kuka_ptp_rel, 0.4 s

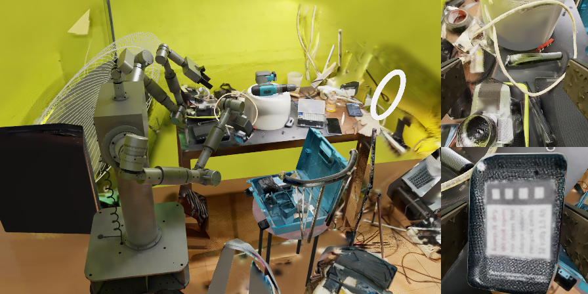R joints 164 -117 -99 -60 18 81 12, 503 187 296, 41 44 -80, 68 -73 -6, 62. L joints 48 101 -87 -152 10 144 -19, 358 433 460, 74 2 -67, 1 -100 -2, 78. Camera 142 -1491 1376, 12 82 -56, 99 -14 0

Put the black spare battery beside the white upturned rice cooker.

R: PTP_REL {A1 0.26, A2 -1.95, A3 2.50, A4 3.70, A5 -2.33, A6 -1.10, A7 -1.86}
R: GRIP(21.2)
